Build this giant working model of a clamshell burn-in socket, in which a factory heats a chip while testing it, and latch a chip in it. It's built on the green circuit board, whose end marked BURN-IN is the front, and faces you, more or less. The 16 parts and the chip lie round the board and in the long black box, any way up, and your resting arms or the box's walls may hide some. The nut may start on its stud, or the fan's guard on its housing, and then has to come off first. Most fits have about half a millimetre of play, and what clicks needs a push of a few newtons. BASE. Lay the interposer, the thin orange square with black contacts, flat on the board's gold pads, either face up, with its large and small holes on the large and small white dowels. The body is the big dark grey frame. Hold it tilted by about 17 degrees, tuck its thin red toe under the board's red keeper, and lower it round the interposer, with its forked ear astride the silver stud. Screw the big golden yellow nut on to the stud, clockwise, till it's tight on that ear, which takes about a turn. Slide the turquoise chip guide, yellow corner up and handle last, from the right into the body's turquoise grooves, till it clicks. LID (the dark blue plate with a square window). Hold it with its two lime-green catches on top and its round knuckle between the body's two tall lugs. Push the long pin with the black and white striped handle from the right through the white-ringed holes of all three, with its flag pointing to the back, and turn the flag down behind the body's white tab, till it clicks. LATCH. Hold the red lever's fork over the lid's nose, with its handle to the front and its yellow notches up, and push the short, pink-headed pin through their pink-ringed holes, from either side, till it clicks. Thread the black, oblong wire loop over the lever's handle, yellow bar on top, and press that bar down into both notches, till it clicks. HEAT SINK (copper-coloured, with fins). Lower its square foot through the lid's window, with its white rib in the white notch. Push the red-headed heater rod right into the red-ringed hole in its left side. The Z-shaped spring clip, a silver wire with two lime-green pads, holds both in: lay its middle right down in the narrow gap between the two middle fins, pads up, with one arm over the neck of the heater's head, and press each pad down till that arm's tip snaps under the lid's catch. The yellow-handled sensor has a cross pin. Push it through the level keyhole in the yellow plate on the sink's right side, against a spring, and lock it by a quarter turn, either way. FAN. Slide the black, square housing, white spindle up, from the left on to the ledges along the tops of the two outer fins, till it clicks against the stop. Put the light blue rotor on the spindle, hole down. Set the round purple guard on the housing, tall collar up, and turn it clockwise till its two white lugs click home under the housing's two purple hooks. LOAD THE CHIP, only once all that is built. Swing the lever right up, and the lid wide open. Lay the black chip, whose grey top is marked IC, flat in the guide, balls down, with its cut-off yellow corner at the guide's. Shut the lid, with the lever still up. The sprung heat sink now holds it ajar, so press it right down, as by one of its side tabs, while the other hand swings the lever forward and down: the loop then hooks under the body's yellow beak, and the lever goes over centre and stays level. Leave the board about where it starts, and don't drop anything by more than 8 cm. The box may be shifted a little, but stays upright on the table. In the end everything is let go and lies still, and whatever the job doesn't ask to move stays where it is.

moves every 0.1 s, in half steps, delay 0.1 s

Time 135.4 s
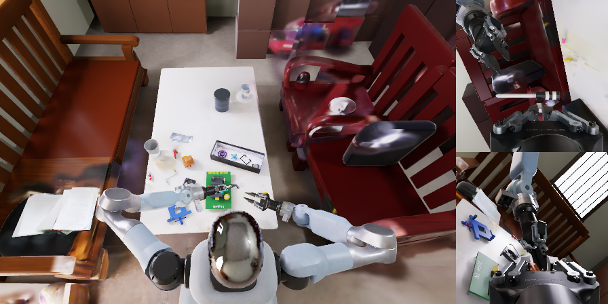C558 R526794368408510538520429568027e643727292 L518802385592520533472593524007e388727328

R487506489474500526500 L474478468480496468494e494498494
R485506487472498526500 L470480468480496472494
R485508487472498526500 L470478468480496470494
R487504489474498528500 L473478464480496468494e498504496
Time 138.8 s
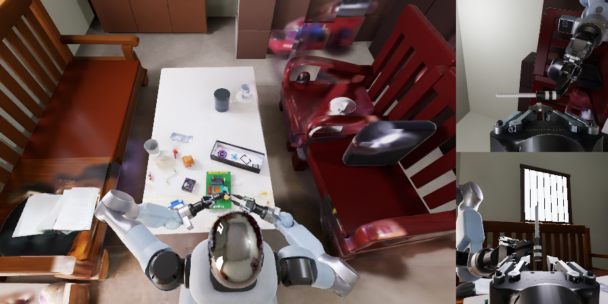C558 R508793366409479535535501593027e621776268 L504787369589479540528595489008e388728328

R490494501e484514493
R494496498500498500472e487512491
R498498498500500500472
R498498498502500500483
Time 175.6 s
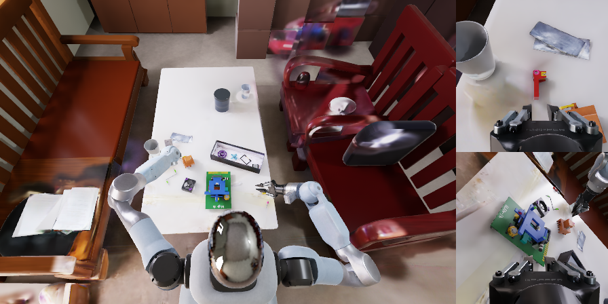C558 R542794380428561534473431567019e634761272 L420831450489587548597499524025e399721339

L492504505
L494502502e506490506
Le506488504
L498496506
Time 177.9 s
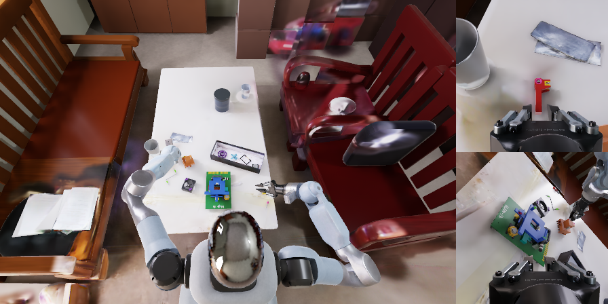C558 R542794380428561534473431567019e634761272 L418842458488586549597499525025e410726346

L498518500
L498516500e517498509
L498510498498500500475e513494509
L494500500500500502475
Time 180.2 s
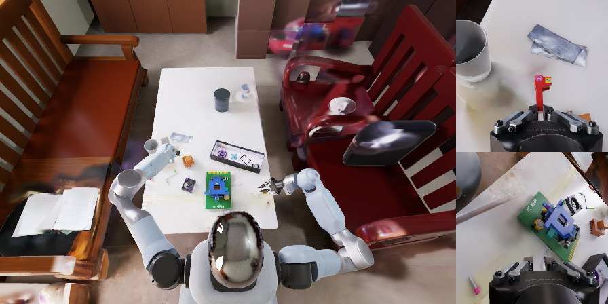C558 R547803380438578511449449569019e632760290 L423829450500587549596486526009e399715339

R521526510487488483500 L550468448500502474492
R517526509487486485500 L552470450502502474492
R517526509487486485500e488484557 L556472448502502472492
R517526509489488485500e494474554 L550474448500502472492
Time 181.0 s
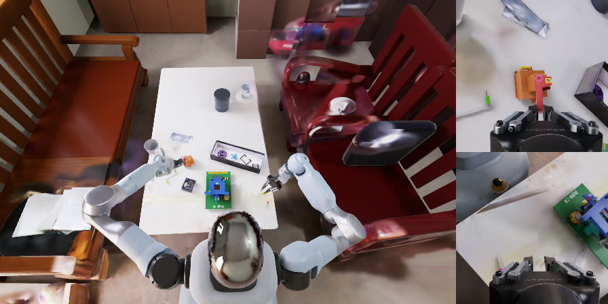C558 R554814381459590485426476562019e628751313 L441819429532581549584451525009e381714320

R525528510487486481500 L552484444500502472492
R523526510489488481500 L544486447500502474492
R521526508489488483500 L546486445500502474492
R523528508487486481500 L548488443500500472492
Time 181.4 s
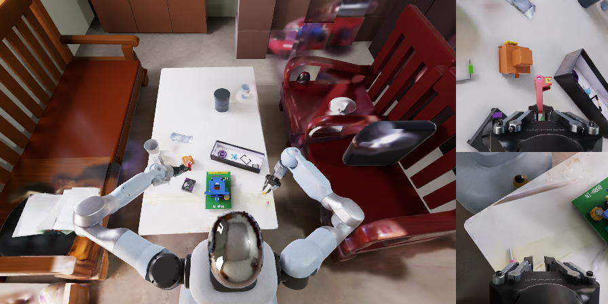C558 R558820382472592474417490556019e625740325 L451816418548573549573436525009e376716311

R523526510487488481500e465442564 L546490445500500474492
R525524510487488481500 L544492445500502476492
R529526512487486481500 L546492443500502474492
R525526510489486483500 L544494445498500474492
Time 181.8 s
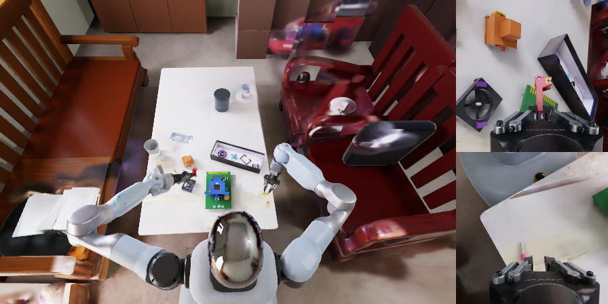C558 R561825382486591462411506546019e616731337 L460814407561562549559423524009e373718304

R527526510489488481500 L542498443498500474492
R527528510488488479500 L545500441500500474492
R525524512489488481500 L541504441498500476492
R521512512497494490500 L543504441498502476492
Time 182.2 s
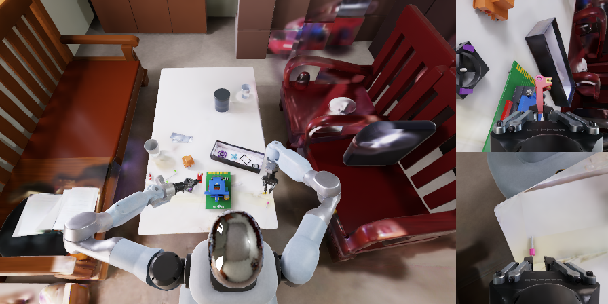C558 R564830383499589454409518537019e606725346 L468813397570551549546414524009e371720299

R516502507 L545504441500502474492
R508500505e485466511 L540508443500500476492e505502512
R504500502e479460514 L541510441498500476492e508500523
R508496505 L547508439498502474492
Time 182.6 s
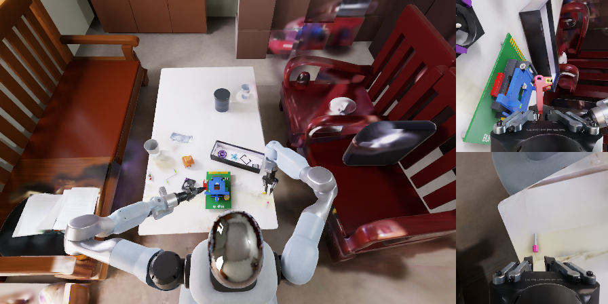C558 R565831384502588453409521536019e602721349 L476813386578537550529407524009e371723299

R506498502 L542508445498502476492
R496500504 L541518441498502476492
Re477468512 L540518447500502478492e522520550
R498498504e475464514 L532524452497502482492e528516556
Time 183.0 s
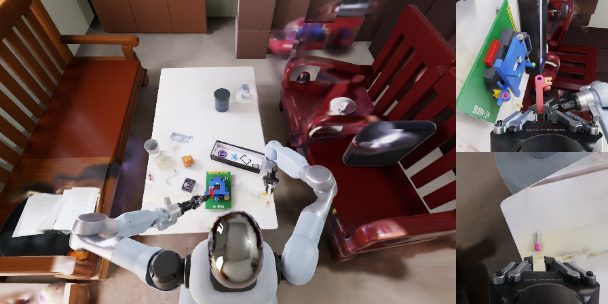C558 R566831384502588453409521536019e601719350 L485813376584521549511403523009e373726304

R508496505 L523518464499502486492
L509512483498500494492
L507520488498500498492e518504531
Re481480509 L506520494e523506540
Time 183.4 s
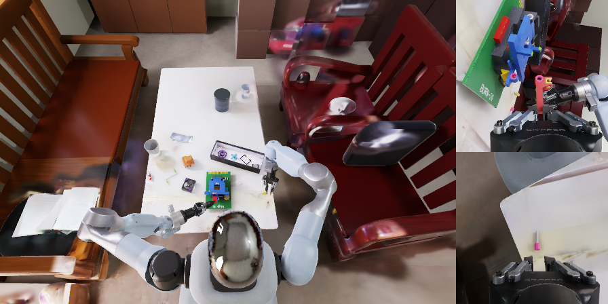C558 R566831384503589454409522535019e598716351 L489816370586514549502403524009e377730311

Re481478509 L507522492500502498492
R504498502 L500518498
L502518498
L502512498500500498492e518506525
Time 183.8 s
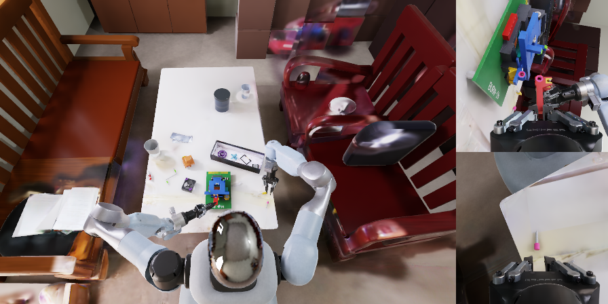C558 R566831384503589454409522535019e597713352 L490820368586513549501403525009e381731317

L502510498e520504528
Re485486507 L502514496
Re485486507 L502512500502500498492
R504498500 L502508500
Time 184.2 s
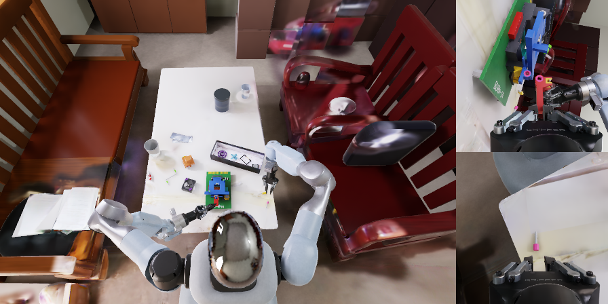C558 R566831384503589454409521536019e596712352 L491822368586512549500403524009e383732319

L500504502
L500498504
L502498504
L502498504
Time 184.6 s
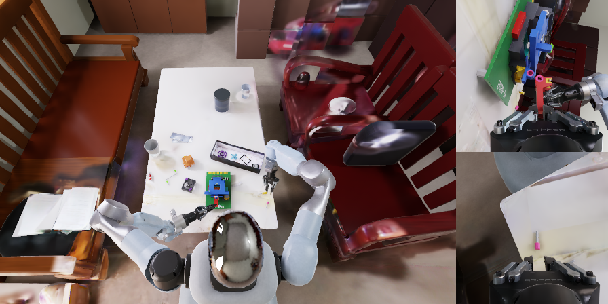C558 R566831384503589454409522536019e595712353 L491823367587512549499403524009e384734320

L502498504
hold
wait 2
R499520488500502498500
R498536478500504498500
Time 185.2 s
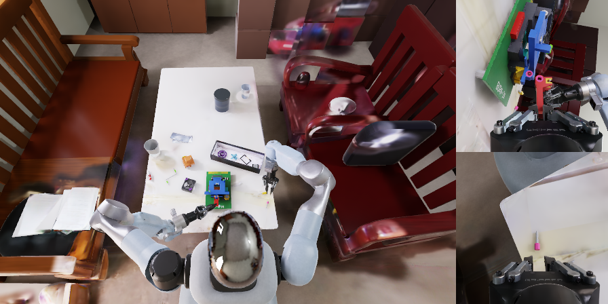C558 R566831384503589454409521536019e595712353 L491823368587511549499403524009e384734320

R502542470498506500500
R504534474
R505526482
R501520486500502498500
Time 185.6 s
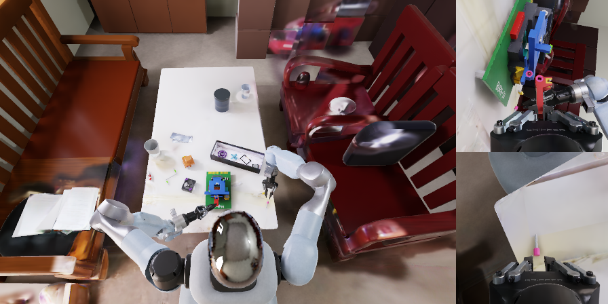C558 R566838380501589454410521538019e596714352 L491823368587511549499403524009e384734320

R503518488
R503516488
R505514490
R505514492
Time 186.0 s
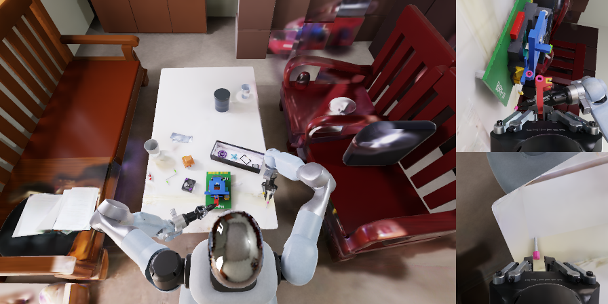C558 R565841378501589454411522539019e597715352 L491823368587511549499403524009e384734320

R505514492
R505512492e510516495
R504508494e510514495
R498504496
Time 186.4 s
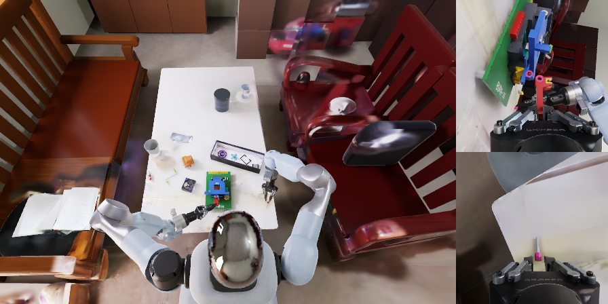C558 R566843377502589454411522539019e598717352 L491823368587511549499403524009e384734320

hold
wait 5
R502504500
R502506500
R502506500
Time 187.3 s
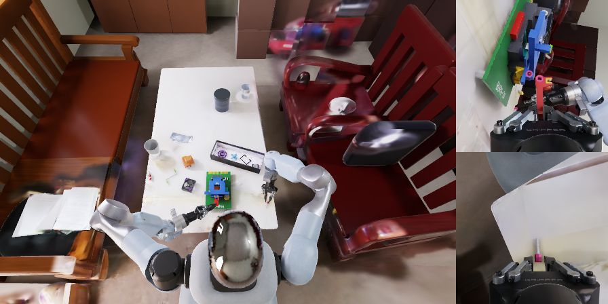C558 R566844376502589454411522539019e598718351 L491823368587511549499403524009e384734320

R502506504
R500500500
hold
R500498500
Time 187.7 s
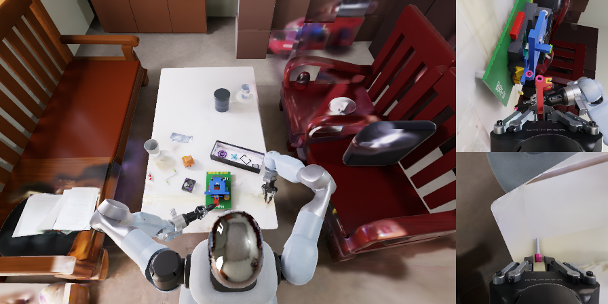C558 R566844376502589454411522539018e598718351 L491823368587511549499403524009e384734320

hold
hold
hold
R500498502500500500481
R500500500500500500481
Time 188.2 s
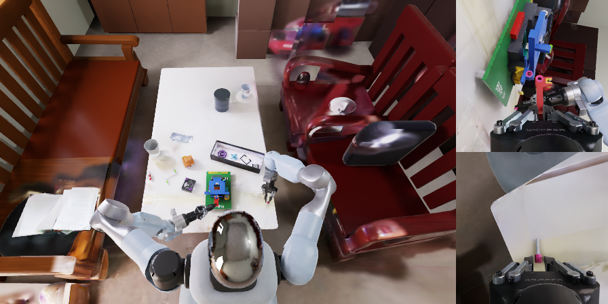C558 R566844376502589454411522539011e598718351 L491823368587511549499403524009e384734320

R502500500500500500489
R500500500500500500489
R500500500500500500489
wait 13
R498464500
R496430502
R469434506502514504490
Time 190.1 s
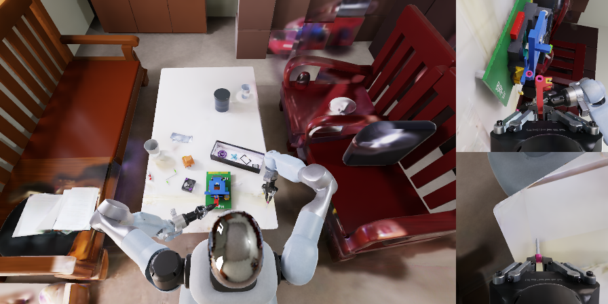C558 R566840376502588453411522539011e599716351 L491823368587511549499403524009e384734320

R442456502504528506490
R462478497502518504490
R456486499504520504490
R438490501504532506490
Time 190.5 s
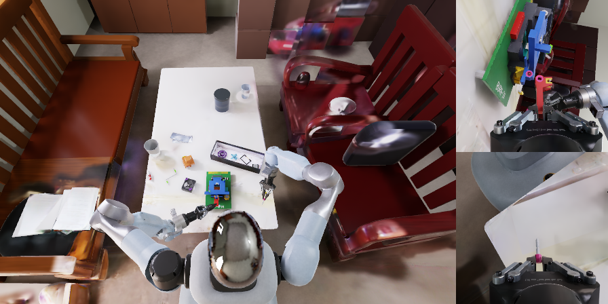C558 R558832376492589456417519553011e602710349 L491823368587511549499403524009e384734320

R456492499502518506490
R456492499504520504490
R438490501504532506490
R424486498503534508490
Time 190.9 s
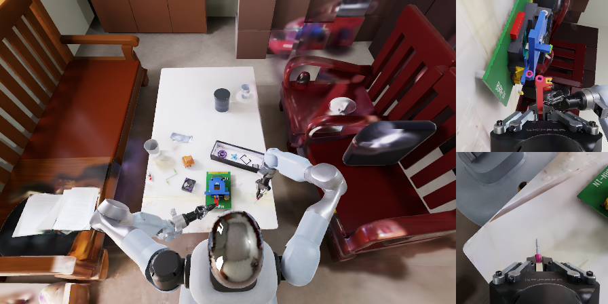C558 R547830377481590461429515569011e605709347 L491823368587511549499403524009e384734320

R426488498506536506490
R456490497504520504490e521512488
R454490495502518506490e521518488
R436492499504532506490
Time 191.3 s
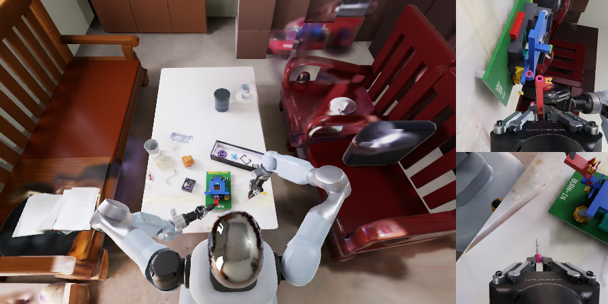C558 R535828377469590469445510583011e609709345 L491823368587511549499403524009e384734320

R424490494503536508490
R424488492503534508490
R426488494503534508490
R426488492503534508490e517532487
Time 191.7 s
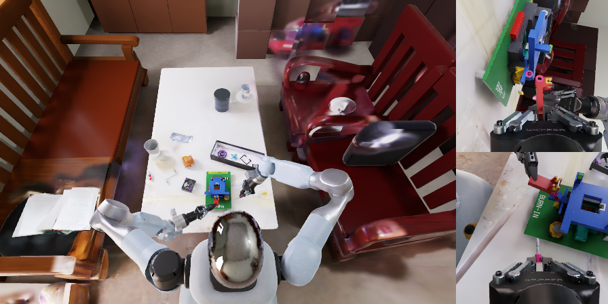C558 R519826379457589484472504596011e612712342 L491823368587511549499403524009e384734320

R457492491502518504490e513528491
R461494489500514504490
R456494501502520504490
R454494493502518506490
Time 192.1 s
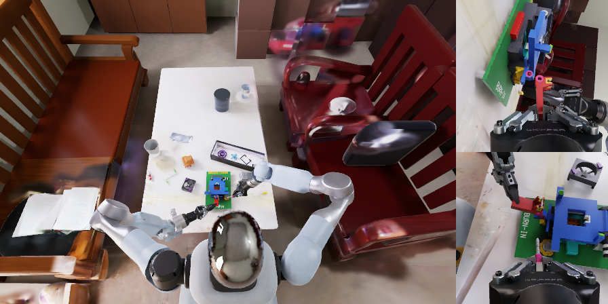C558 R511825379453588492486502599011e614715341 L491823368587511549499403524009e384734320

R469496492502512504490
R480506495500508502490
R486514497
R490516497500504500490
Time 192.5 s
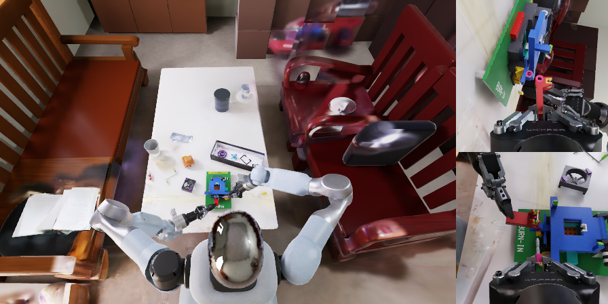C558 R505826378451587496494501600011e614718341 L491823368587511549499403524009e384734320

R494514502
R492512499500504502490e489492507
R492510499e489488509
R498510502
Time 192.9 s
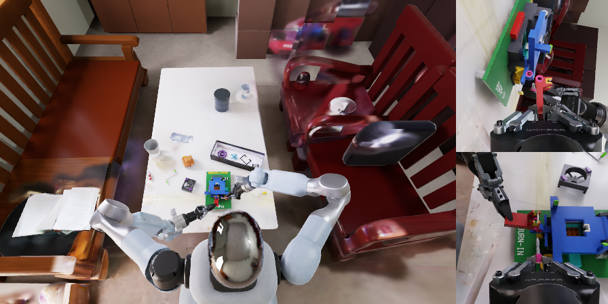C558 R504828378450586498497501600011e612719342 L491823368587511549499403524009e384734320

R496510502500502500490
R496508502
R498506500
hold
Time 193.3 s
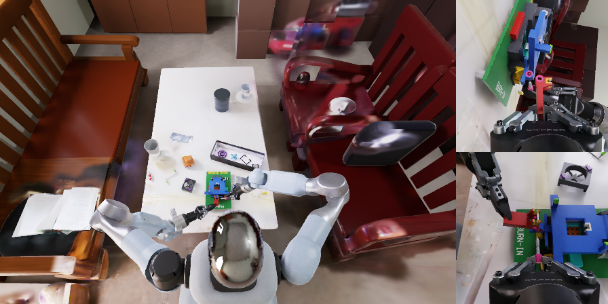C558 R503829378450587498498501600011e611719343 L491823368587511549499403524009e384734320

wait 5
L500504502
L500508504500502500492
L500506502
hold
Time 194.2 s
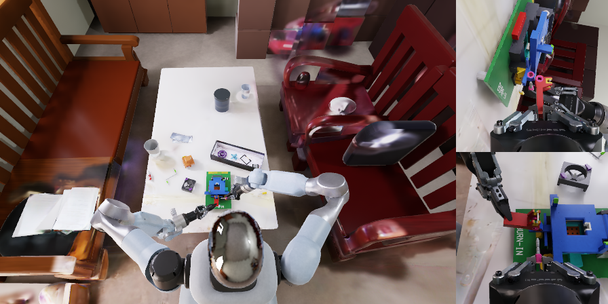C558 R503830378450587498498501600011e611719343 L491823368587511548499403524009e384734321

hold
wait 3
L500504502
L500510504
L500510504
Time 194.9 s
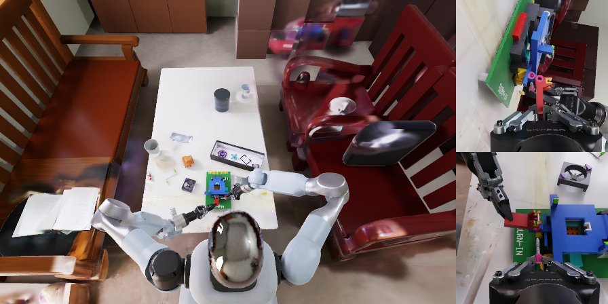C558 R503830378450587498498501600011e611719343 L491824368587511548499403524009e385734321

L500510504
L500510504
L500508502e511500515
L498510504e511500515
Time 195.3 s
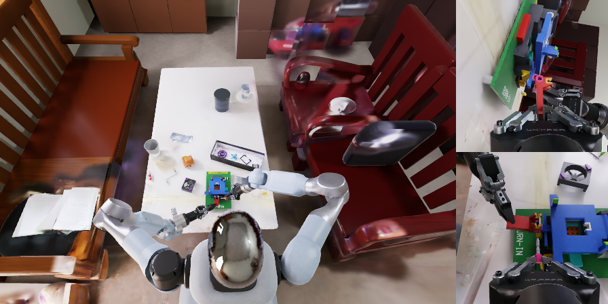C558 R503830378450587498498501600011e611719343 L491826369587511548499403524009e386736322

L498512504
L498510504
L500506500
hold
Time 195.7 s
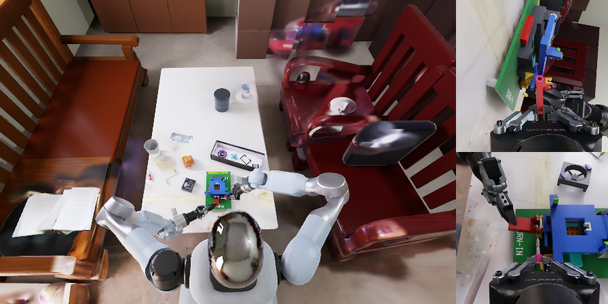C558 R503830378450587498498501600011e611719343 L491828369587511548499403524009e387736324

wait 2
R494500500502502502490
R490500501
R488502497500502504490
R488502499
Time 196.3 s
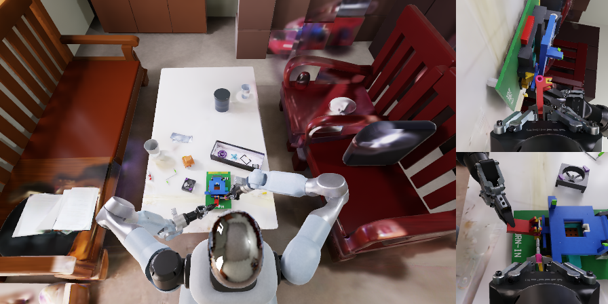C558 R501830379448586500500500600011e611720343 L491828369587511548499403524009e387737324

R496502498
hold
hold
hold
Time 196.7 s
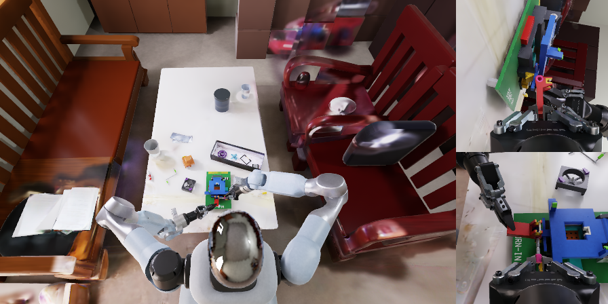C558 R501830378448585500500500600011e611721343 L491828369587511548499403524009e387737324

hold
R502498500500500502490
R496498500
R492500497
R488502497
R492502499e487488509
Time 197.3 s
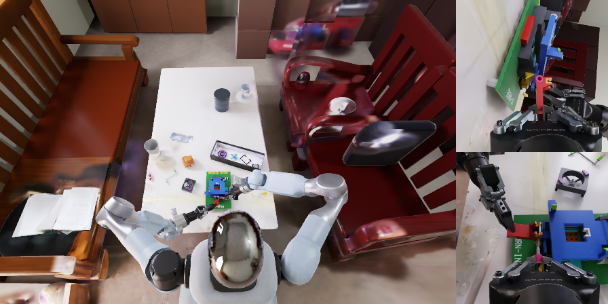C558 R500830378447585500500500600011e610720343 L491828369587511548499403524009e387737324

R492500499e485486511
R490500501
R488500501
R492500499
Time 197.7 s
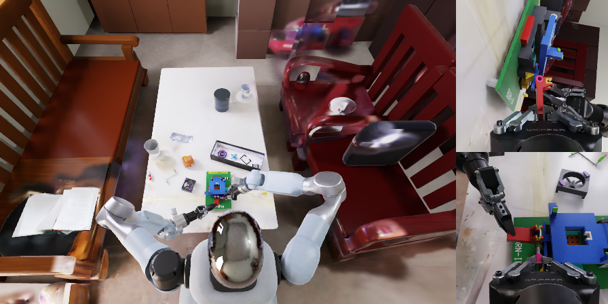C558 R498830378447585500500500600011e609719345 L491828369587511548499403524009e387737324

R492500499
R490500499
R488500501e485490511
R492500501e485486509
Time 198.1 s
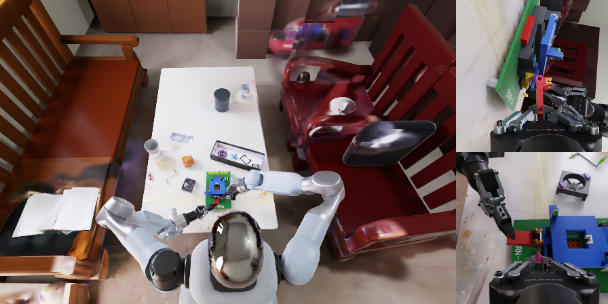C558 R496830378447585500500500600011e607719346 L491828369587511548499403524009e387737324

R492500501
R490500501
R488500501
R492500499
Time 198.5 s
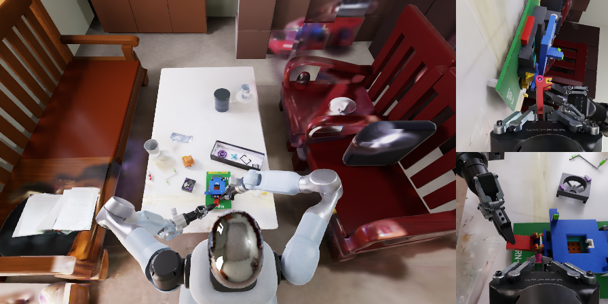C558 R494830378447585500500500600011e605718347 L491828369587511548499403524009e387737324

R494498500
R492498499
R488498501e485488509
R488496501e483486511
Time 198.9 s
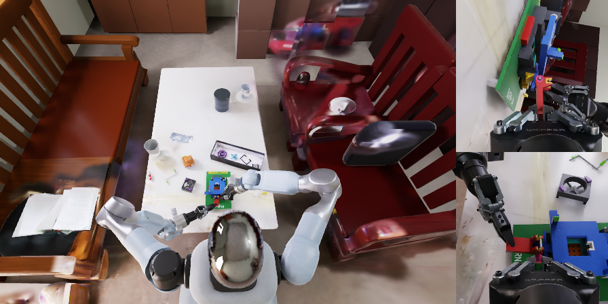C558 R493830378448585500500500600011e604718348 L491828370587511548499403524009e387737324

R492496499
R500500500500500500490
hold
hold
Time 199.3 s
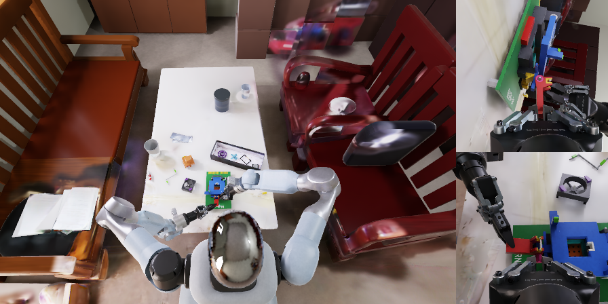C558 R493830378448585500500500600011e603716349 L491828370587511548499403524009e388737324

hold
L500504500512500501492
R500500500500500498490 L500508498524500500492
R498500500 L500512498528500498492
L500512500528500500492
R498500500 L500508500516500501514
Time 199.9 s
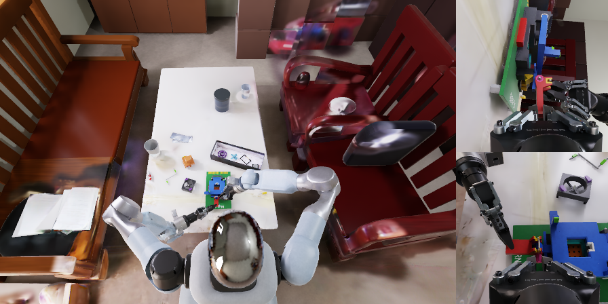C558 R493830378449586500500500600011e602715349 L491829369587502550499400505009e392742328

R496498500e489484507 L500504500504500500511
Re490484505 L500500500500500500508
hold
R500500500502498500514 L492494497
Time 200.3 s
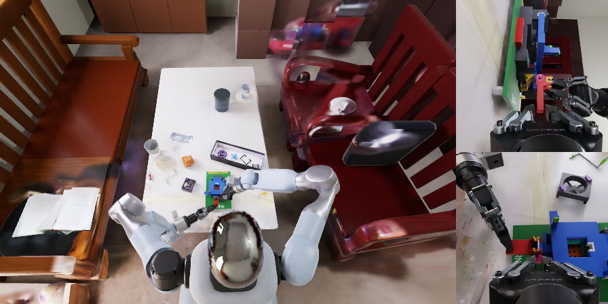C558 R493830378449586500501500600011e601714350 L491830369587501550499400504019e395743330

R502500500502498500509 L486488493
R502500500500500500507 L481464483
L484446479e447462458
L487452485e451470456
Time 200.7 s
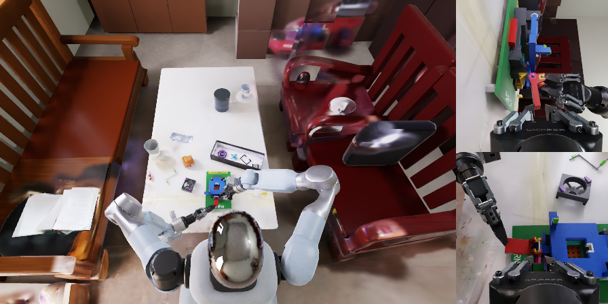C558 R493830379449586500500500600019e601714350 L488824365587502549501400503019e392739328

R508492499 L494472500
R512482497 L502488502
R518476497e511472493
R518476495e511470491
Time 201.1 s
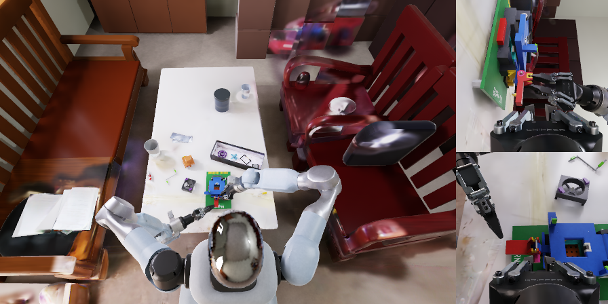C558 R494827378449586500500500600019e603712349 L487821365587501550500400503019e387736324

R516478499
R512484497
R510488497
R510490497
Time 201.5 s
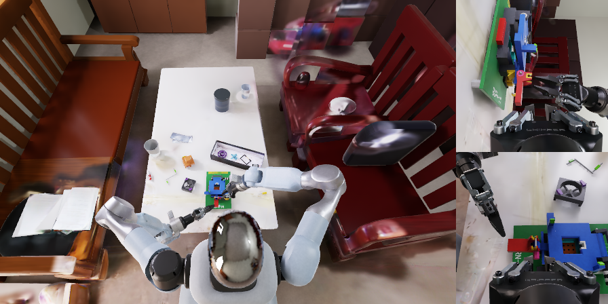C558 R496823379448586500500500600019e604708347 L487821365587501550499400503019e387736324

R510490497
R510492497
R510492497
R508494497
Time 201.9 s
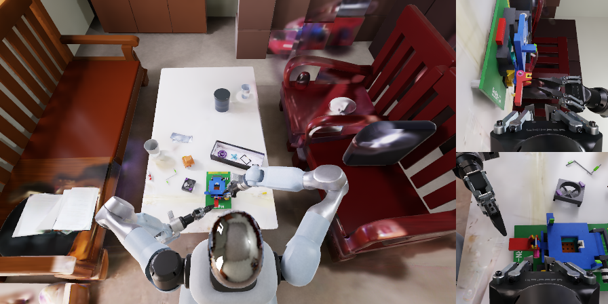C558 R498821379448586500500500600019e606706346 L487821365587501550499400503019e387736324

R506498496e496484500
R504500496e494488502
hold
hold
